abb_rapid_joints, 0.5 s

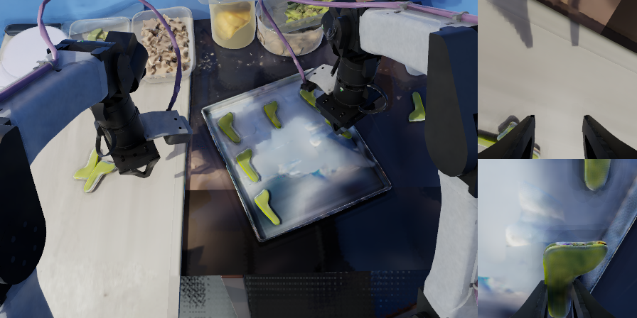R joints 4 121 86 -58 0 -26, 378 -223 31, -5 0 -100, 50 -86 -2, 16. L joints -16 116 86 -63 0 56, 349 146 62, -6 1 -100, -95 -30 5, 34. Camera -3 -3 688, 47 -3 -88, -15 -99 -5
T_ROB_R: MoveAbsJ [4.1,120.9,85.9,-57.7,0.1,-26.2], vmax, fine, tool0;
T_ROB_R: g_MoveTo 16.4;
T_ROB_L: MoveAbsJ [-16.4,116.2,85.7,-63.0,0.3,56.1], vmax, fine, tool0;
T_ROB_L: g_MoveTo 34.5;

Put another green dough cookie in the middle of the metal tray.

T_ROB_R: MoveAbsJ [4.6,119.4,85.9,-57.3,0.1,-25.3], vmax, fine, tool0;
T_ROB_R: g_MoveTo 2.2;
T_ROB_L: MoveAbsJ [-7.2,115.8,88.5,-63.6,0.2,38.5], vmax, fine, tool0;
